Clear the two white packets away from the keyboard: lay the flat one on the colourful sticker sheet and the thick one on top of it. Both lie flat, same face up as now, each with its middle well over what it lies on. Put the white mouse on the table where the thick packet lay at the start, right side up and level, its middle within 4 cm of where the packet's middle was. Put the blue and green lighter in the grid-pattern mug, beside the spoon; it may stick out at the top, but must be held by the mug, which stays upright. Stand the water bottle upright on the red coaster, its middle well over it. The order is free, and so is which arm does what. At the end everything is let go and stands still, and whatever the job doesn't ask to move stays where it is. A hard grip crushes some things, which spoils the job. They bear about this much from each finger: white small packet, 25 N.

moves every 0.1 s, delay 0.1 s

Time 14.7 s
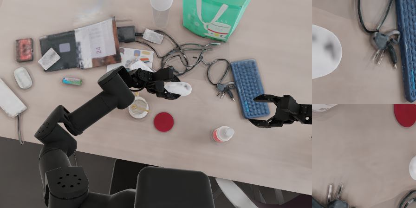C578 R596755301436574520529500596082e632675206 L533768323573569499497501400059e424717268

L565512477500511500500
L563514475500511500500
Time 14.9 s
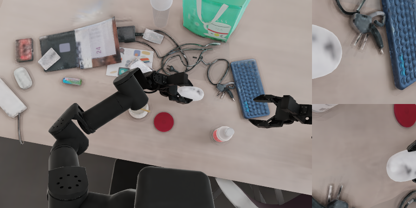C578 R596755300436574520529500596082e632675206 L546771318573568493490501401059e434718270

L563514473500511500500
L556516474500509501500
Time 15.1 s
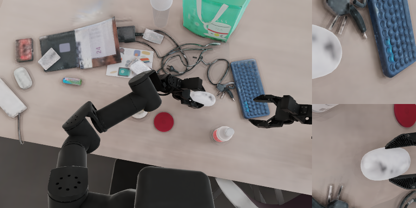C578 R596755300436574520529500596082e632675206 L559774312572568488482501402059e444718272

L551515475500509501500
L538512481500507500500
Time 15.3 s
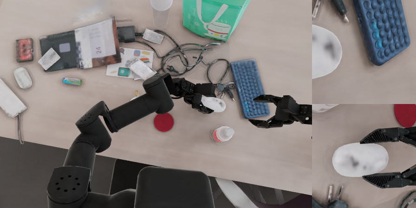C578 R596755300436574519529500596082e632675206 L569777307571568483476501403059e453718272

L528510485500505500500
L513506493
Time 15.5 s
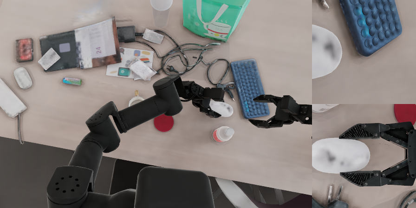C578 R596755300436574520529500596082e632675206 L575779304570568480473501404059e459717272

L505502498
L500500502
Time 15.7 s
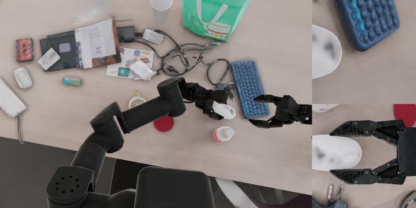C578 R596755300436574520529500596082e632675206 L576779303570568480472500404059e461717272

hold
hold
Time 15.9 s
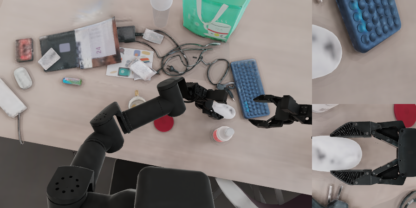C578 R596755300435574520529500596082e632675206 L576779303570568480472500404059e461717272

hold
R498500488501495503513 L504508499
R497501477502492506513 L507517498
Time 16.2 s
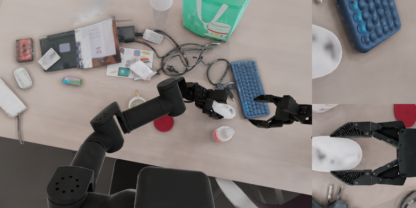C578 R594754299433572518526499597084e632675206 L577780303570568480472501404059e462717272

R500506466501491507510 L504518497
R499507461500490508500 L502515497
